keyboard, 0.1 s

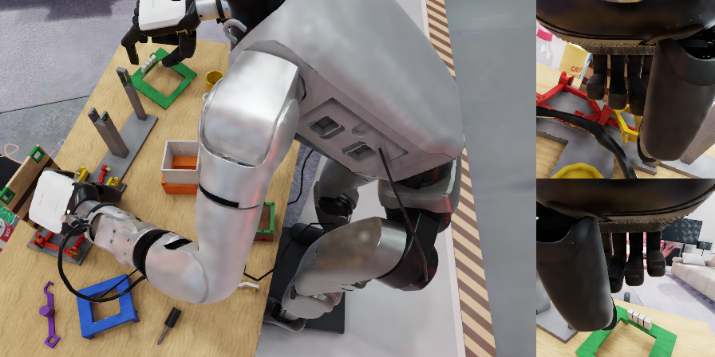R -242 597 620, -32 94 -9, -93 -34 -16, 47, tips 6 83 207, -10 180 199, -14 79 131, -32 79 122, -51 87 115. L -337 657 354, 17 61 77, 92 19 -35, 67, tips -51 -75 189, -71 -195 182, -50 -79 119, -66 -78 108, -83 -83 96. Camera 879, 0 87 49, 100 0 0

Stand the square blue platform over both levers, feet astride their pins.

R> z6 L> d2 r8 s3 q1 z8
